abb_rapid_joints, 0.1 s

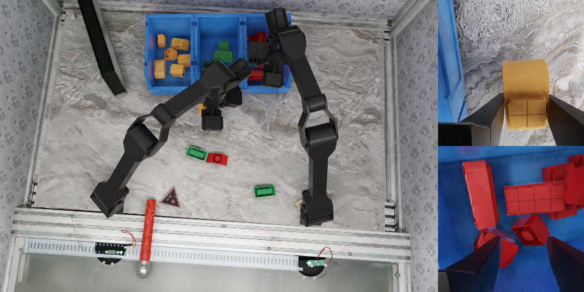R joints 17 127 113 -62 0 -69, 469 -160 88, 24 7 -97, 97 -8 23, 36. L joints -44 132 115 -81 -6 41, 311 30 61, -2 17 -99, -100 -8 0, 29. Camera -53 -26 1223, 20 1 -98, 6 -100 0
T_ROB_R: MoveAbsJ [17.4,127.4,113.4,-61.8,-0.1,-68.5], vmax, fine, tool0;
T_ROB_R: g_MoveTo 36.2;
T_ROB_L: MoveAbsJ [-44.5,131.8,115.3,-81.2,-6.3,40.8], vmax, fine, tool0;
T_ROB_L: g_MoveTo 28.5;

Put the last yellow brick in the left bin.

T_ROB_R: MoveAbsJ [20.3,120.7,105.2,-61.0,0.2,-66.0], vmax, fine, tool0;
T_ROB_R: g_MoveTo 36.7;
T_ROB_L: MoveAbsJ [-41.1,121.7,112.0,-80.3,-6.4,41.2], vmax, fine, tool0;
T_ROB_L: g_MoveTo 0.0;
